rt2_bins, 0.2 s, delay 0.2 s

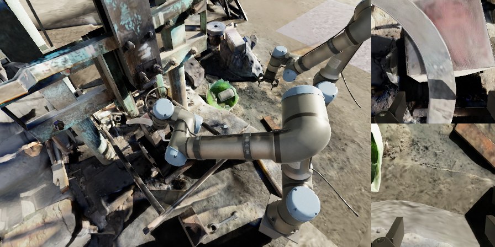R 323 -480 223, 0 -1 -100, -100 -1 0, 87. L 699 314 421, 34 -26 -90, -43 -90 10, 88. Camera 277 800 1262, 30 -54 -79, -87 -48 0

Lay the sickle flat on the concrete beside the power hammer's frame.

0 128 128 128 128 128 128 1 128 128 128 128 128 128 0
